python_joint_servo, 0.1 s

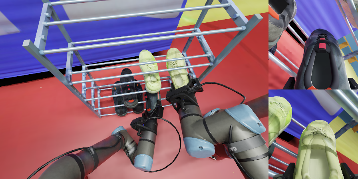R joints 5 -70 -106 -139 32 97, 340 -206 419, 89 -30 -35, -2 -77 64, 76. L joints -151 -114 -124 42 123 -68, 311 -91 254, 87 -44 -21, -7 -54 84, 85. Camera 110 68 928, 42 -10 -90, -23 -97 0
right.servo_j([0.090, -1.216, -1.858, -2.430, 0.561, 1.699])
right.gripper.move(0.076)
left.servo_j([-2.641, -1.993, -2.163, 0.734, 2.141, -1.185])
left.gripper.move(0.085)

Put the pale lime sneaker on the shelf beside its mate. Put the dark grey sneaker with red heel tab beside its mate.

right.servo_j([0.063, -1.078, -1.998, -2.132, 0.487, 1.727])
right.gripper.move(0.036)
left.servo_j([-2.640, -1.979, -2.082, 0.498, 2.236, -0.949])
left.gripper.move(0.045)
